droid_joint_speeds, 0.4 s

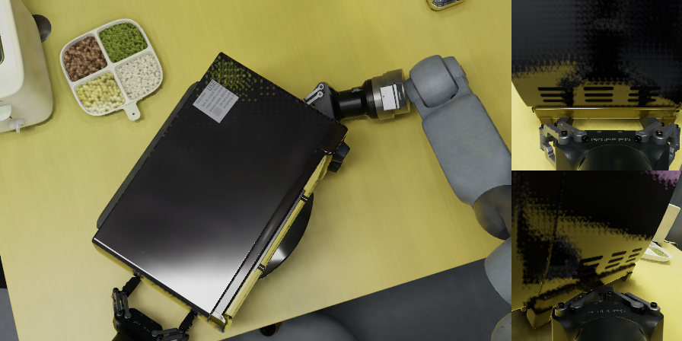R joints -22 73 -30 36 24 42 -71, 495 25 6, -14 93 -33, 92 24 30, 0. L joints 138 -69 -35 -121 -5 -8 13, 187 179 8, 74 -41 -53, -48 -88 0, 101. Camera 148 35 1146, 21 1 -98, 6 -100 0

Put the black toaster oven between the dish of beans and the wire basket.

[0.00, 0.00, 0.00, 0.01, 0.00, -0.01, 0.01, 1.00, 0.00, 0.00, 0.00, -0.02, 0.00, 0.01, 0.00, 0.01]
